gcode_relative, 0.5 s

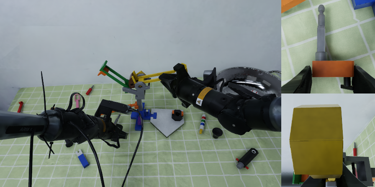R 410 -40 209, 77 60 -19, -5 -25 -97, 9. L 356 140 32, 48 -16 -86, -35 -94 -2, 40. Camera 13 14 547, 71 4 -70, 0 -100 -7

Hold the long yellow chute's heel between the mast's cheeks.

T1 G91 G1 X0.0 Y0.0 Z0.0 A0.0 B0.0 C0.0 S0.0
T2 G91 G1 X25.9 Y-4.1 Z-0.1 A0.0 B0.0 C0.0 S0.0
